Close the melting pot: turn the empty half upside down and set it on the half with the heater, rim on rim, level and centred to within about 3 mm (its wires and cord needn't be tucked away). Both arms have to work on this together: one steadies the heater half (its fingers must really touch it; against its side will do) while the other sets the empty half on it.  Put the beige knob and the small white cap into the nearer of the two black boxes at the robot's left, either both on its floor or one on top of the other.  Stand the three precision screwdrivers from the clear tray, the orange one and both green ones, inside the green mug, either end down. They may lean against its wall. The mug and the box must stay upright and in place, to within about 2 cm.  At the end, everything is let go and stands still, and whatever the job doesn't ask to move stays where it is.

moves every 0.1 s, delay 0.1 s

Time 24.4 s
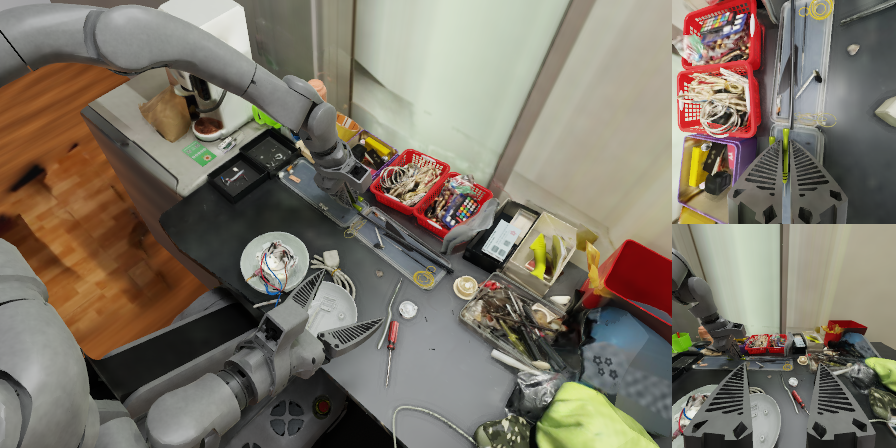C557 R503681334564537568574498432119e377638231 L506734423526596511440525424010e423596394

L489458512497485490491e465460540
L487464513497484489491e462471540
L485467513497483489491
L487468515498483490491
L490469517498484489491
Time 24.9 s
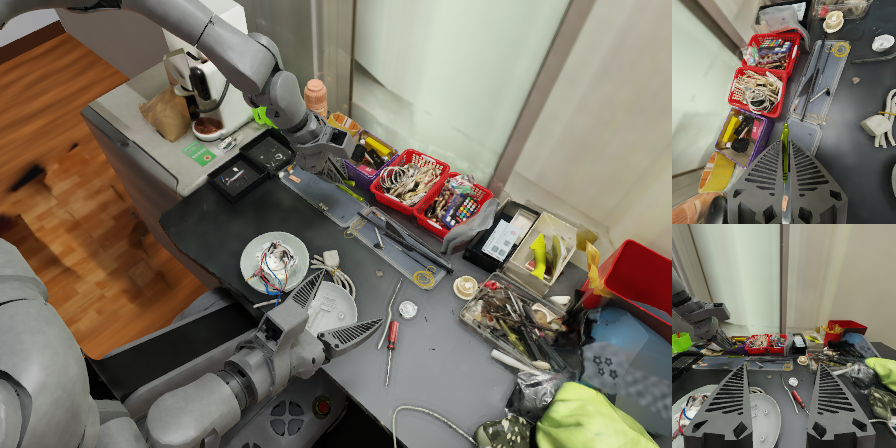C557 R503681334564537568574498432119e377638231 L500716427539591516467530411010e408579410

L492472522500484489491
L494474525501483489491
L495477529502483489491e473504519
L496479531503484489491e475508517
L493484532503483490491
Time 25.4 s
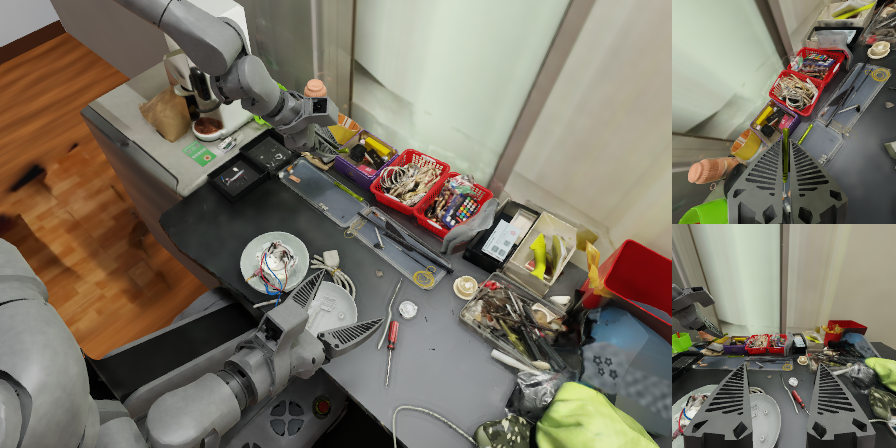C557 R503681334564537568574498432119e377638231 L496703440548582531499536407009e393576420

L494484531503483490491
L494483531503484490491
L493484530503484490491
L491486530503483489491
L489488530503484489491
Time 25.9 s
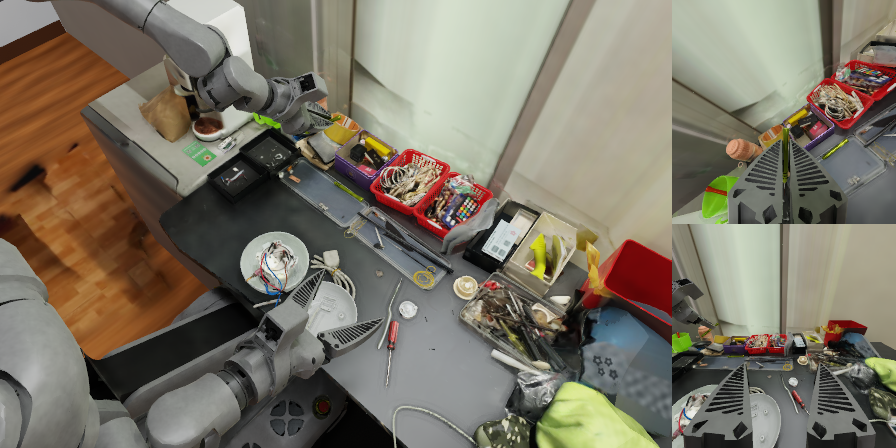C557 R503681334564537568574498432119e377638231 L492695456550571550532539414009e386580425

L486490529503484489491
L485489530503484488491
L484491529503484488491
L482492529504484488491
L482492528504485488491
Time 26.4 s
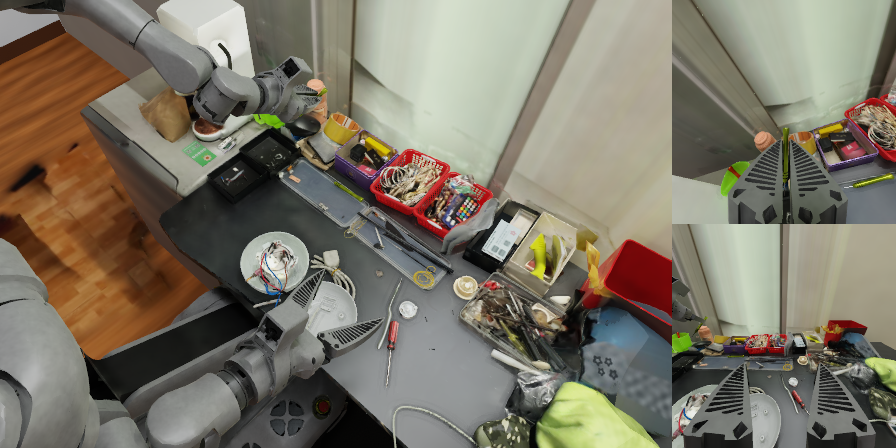C557 R503681334564537568574498432119e377638231 L483692471544559568561536429009e384585427

L493476528506486485491
L490481527506487486491e540488473
L489485526506487486491
L488486525505487486491
L482492525504486487491
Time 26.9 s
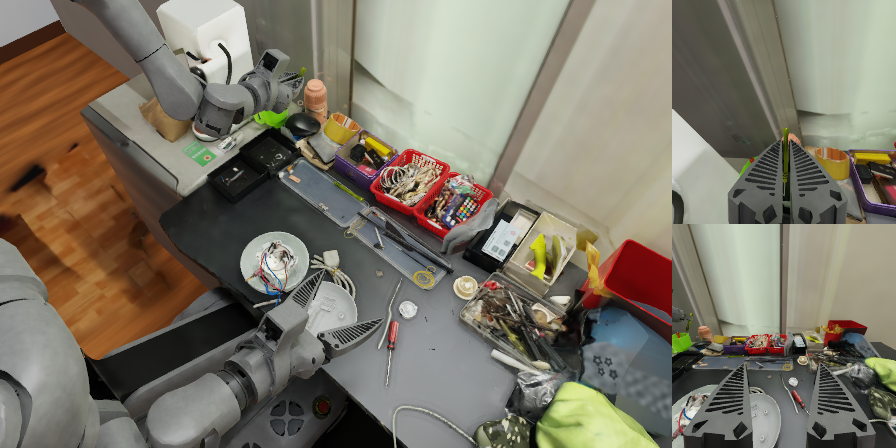C557 R503681334564537568574498432119e377638231 L472688487535542584585523453009e402581416

L480495526505486488491e523517485
L480495526505486488491e521521487
L482496525505487487491
L481497526504486487491
L480515521503488491491
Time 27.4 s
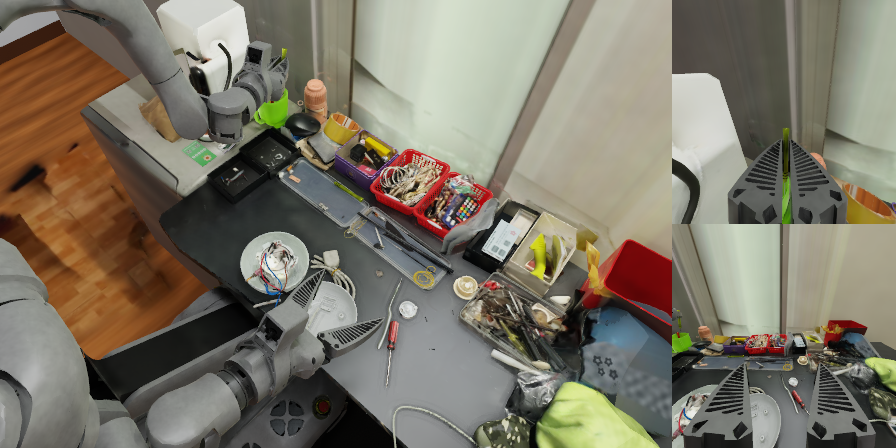C557 R503681334564537568574498432119e377638231 L460685501519529594597506478009e410591411

L488528513502492494491
L492528506501495496491e511532490
L496529502500498498491e510529489
L504528498
L501529499
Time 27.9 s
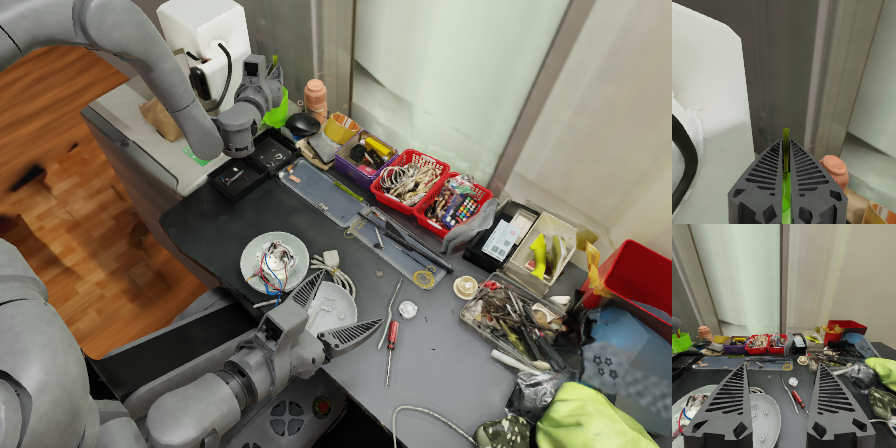C557 R503681334564537568574498432119e377638231 L457697504514526595599501485009e413605409

L499518499
L500515499
L501515500
L501516499
L500513499
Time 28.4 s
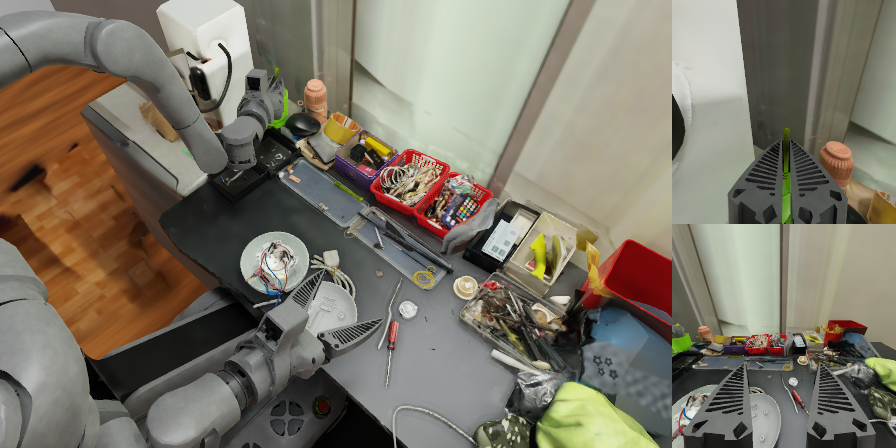C557 R503681334564537568574498432119e377638231 L457706505514526595599501485009e413614407

L501510499
L501508499
L501507499
L500506500
L500506500
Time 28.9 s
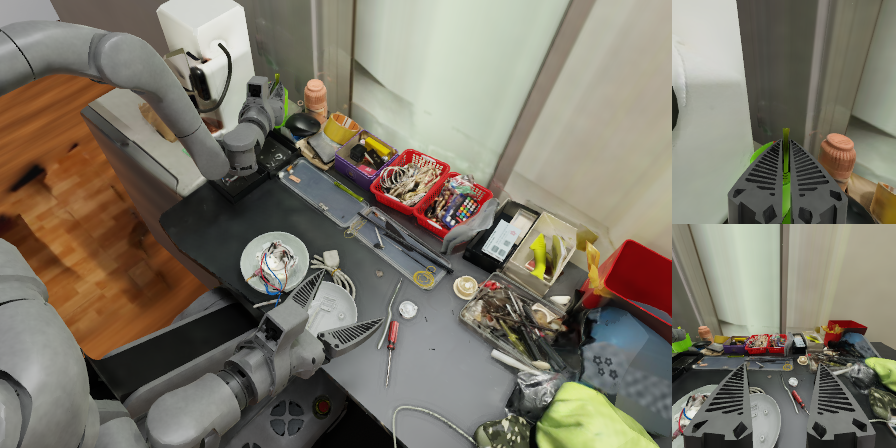C557 R503681334564537568574498432119e377638231 L457710504514526595599501485009e413619406

L501506500
L501505500
L501503499
hold
hold
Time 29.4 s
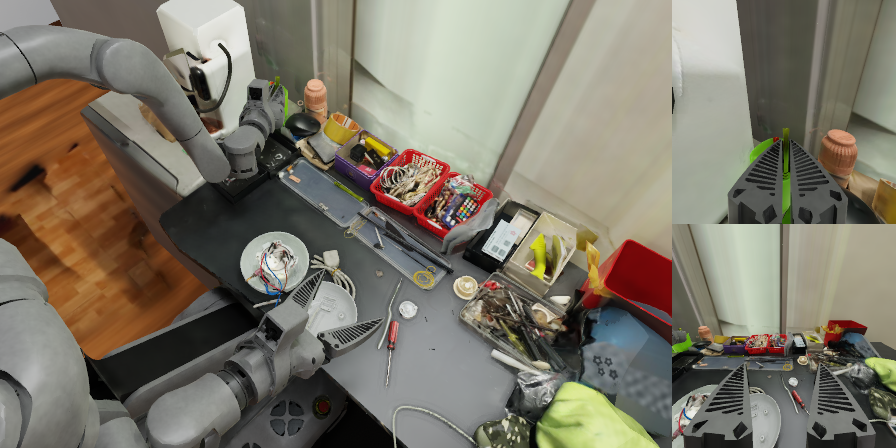C557 R503681334564537568574498432119e377638231 L457712504514526595599501485009e413620406

hold
hold
L500500500500500499514
L500500500500500500508
L500499501500500500507
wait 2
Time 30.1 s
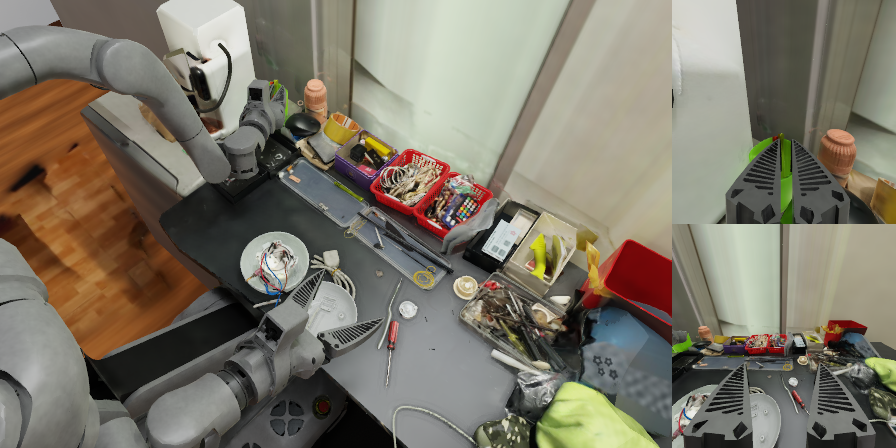C557 R503681334564537568574498432119e377638231 L457712504514526595599500485017e413620406

hold
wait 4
L499487496
L499474492
L498464485493500498500
L499463477486501496500
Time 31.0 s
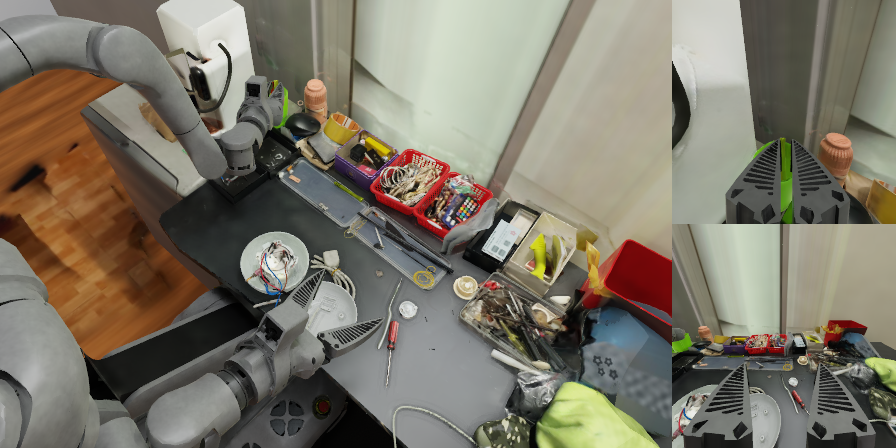C557 R503681334564537568574498432119e377638231 L456707501514530595599501485017e412612408

L504465477486505498500
L507472478488509502500
L513484480493513507500
L519491483498516509500e498470494
L518497484499517510500e503477490
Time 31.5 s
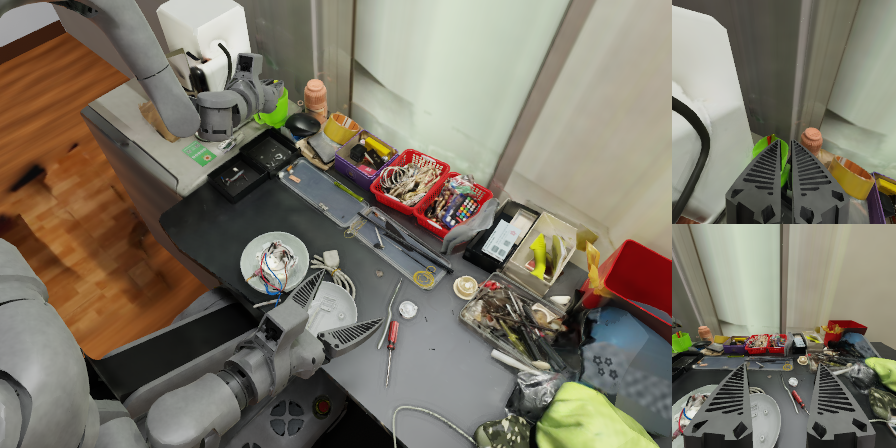C557 R503681334564537568574498432119e377638231 L460697489525548584596501471017e404584415

L520498483499517511500
L519498484500516511500
L520498483500516510500
L520498483500517510500
L519498484500517511500e491483499
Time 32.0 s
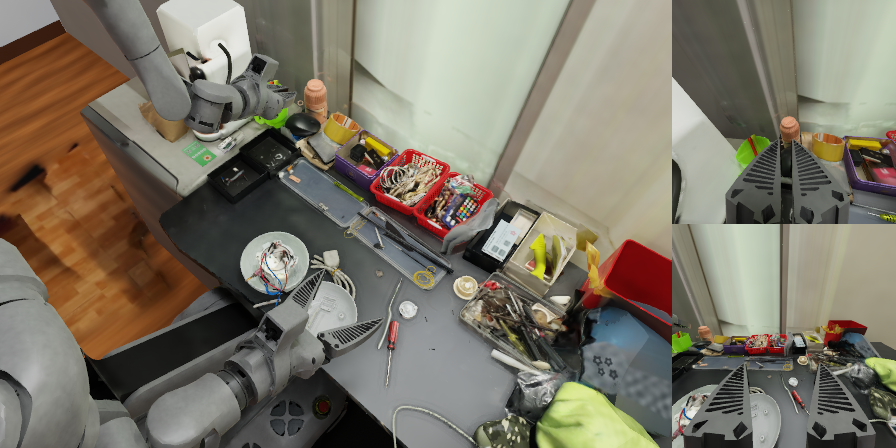C557 R503681334564537568574498432119e377638231 L470697479540556573580518442017e405573410

L518500483500516511500e489485502
L515501486499515511500
L516502484499516511500
L517501484500516511500
L516504483500516511500e495494501
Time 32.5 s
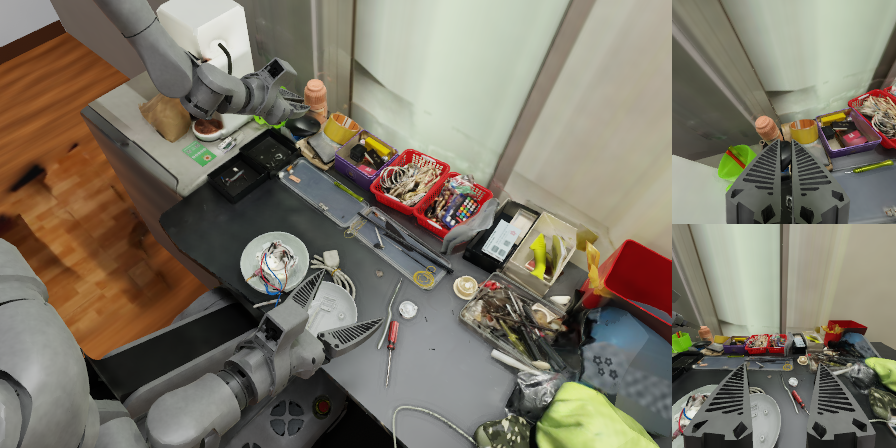C557 R503681334564537568574498432119e377638231 L478699470546566560558529424017e403567409

L516505482500516511500e493496504
L512509483499515511500
L512511481500515511500
L514510479500516511500
L515512477500516511500e506504497
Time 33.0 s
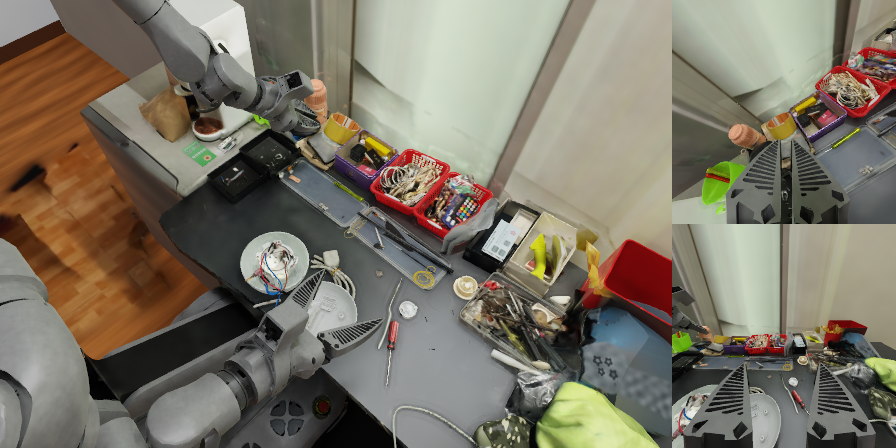C557 R503681334564537568574498432119e377638231 L485703460547576545528536411017e404565406

L514512477500516511500e506506498
L508518479499515512500
L510517477500515512500
L513516476500516512500
L514518476500516512500e517516490
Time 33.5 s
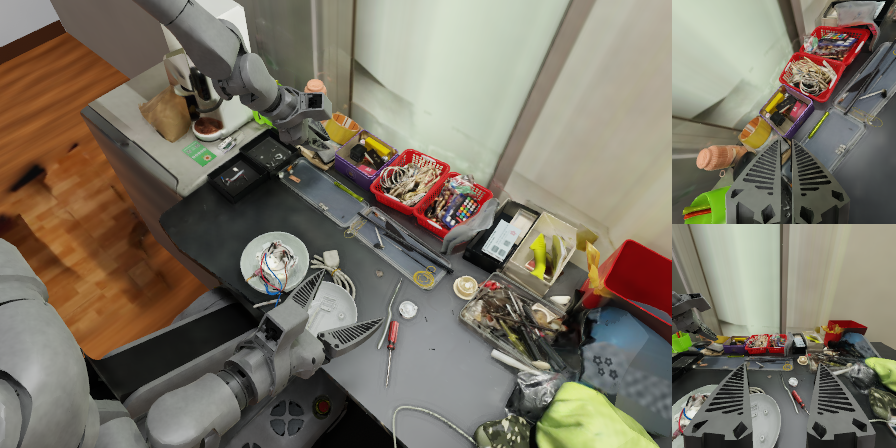C557 R503681334564537568574498432119e377638231 L492711446541586530492536407017e411568401

L514519478500516511500e516519491
L511524482500516510500
L514525483500517509500
L514525486500516508500
L513523489501514506500
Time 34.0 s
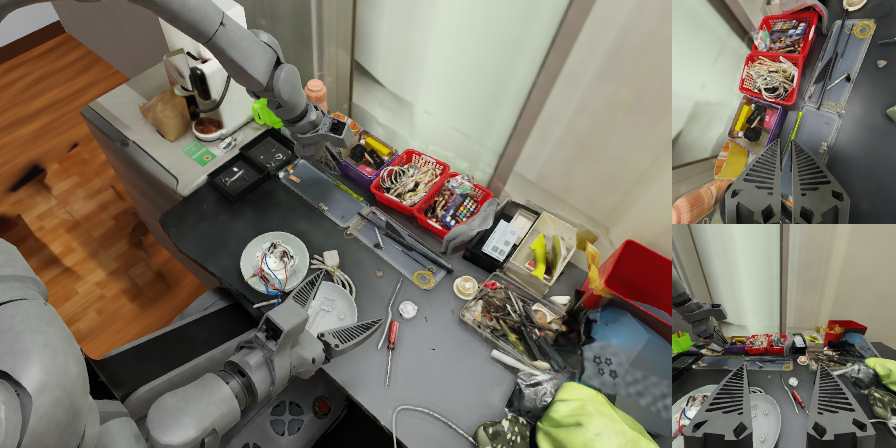C557 R503681334564537568574498432119e377638231 L500720436533593518460532414017e419577395

L511519491501512504500e508524497
L507512494500507502500e502515503
L503510497500504502500
L504510498500505502500
L506510496500506502500
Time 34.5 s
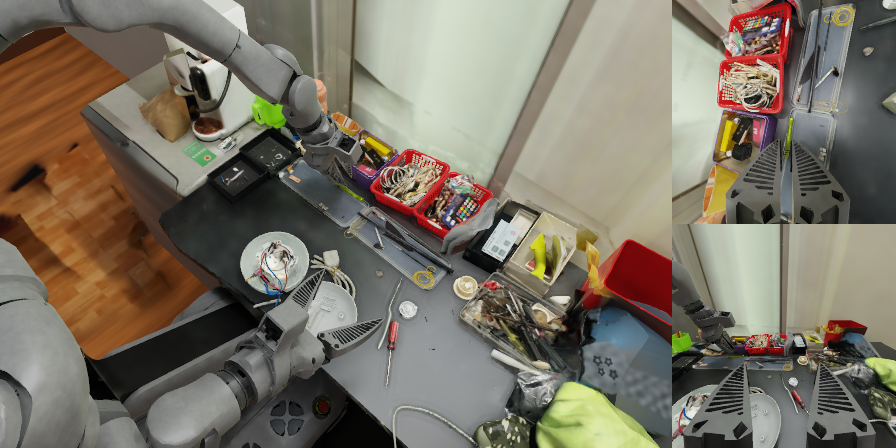C557 R503681334564537568574498432119e377638231 L503726434531594515448530420017e422585394

L505509497500505502500
L504507497500505501500
L504506498501504501500e500508503
L504505498501504501500
L501507500
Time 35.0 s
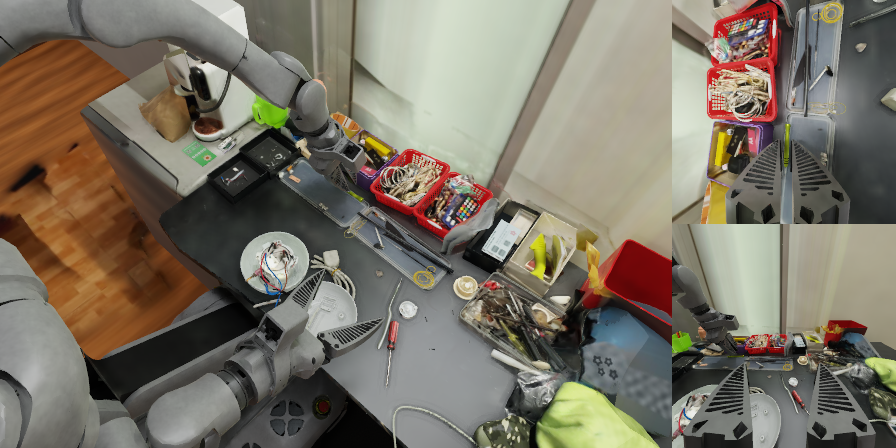C557 R503681334564537568574498432119e377638231 L505729432530595513441528425017e424590392

L501506500500503501500
L501504499
L502502500
hold
hold
